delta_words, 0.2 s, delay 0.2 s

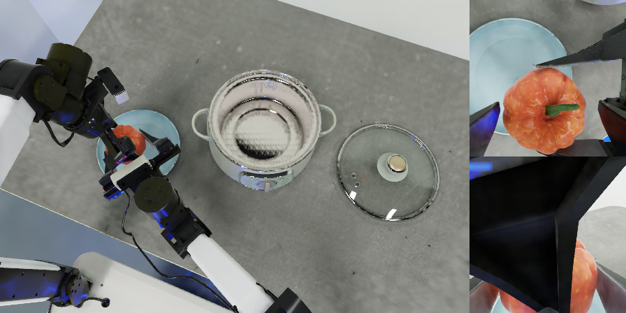R -220 660 256, -58 18 80, 81 -1 59, 77. L -221 640 259, 29 96 4, 59 -15 -80, 87. Camera 802, 0 94 33, 100 0 0

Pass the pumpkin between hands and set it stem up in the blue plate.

R up 2 away 1 tipaway 1 tipleft 1 close 22 L left 44 up 40 away 6 tipaway 2 ccw 4 tipleft 2 open 1
